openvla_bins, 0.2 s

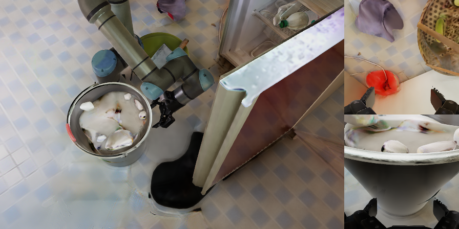R -88 14 1276, -70 49 52, -28 -86 43, 88. L 15 -964 1479, 50 36 79, -8 -88 46, 87. Camera 1339, 0 -44 -90

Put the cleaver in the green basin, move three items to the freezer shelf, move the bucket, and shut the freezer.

146 123 108 138 144 124 255 128 128 128 128 128 128 254
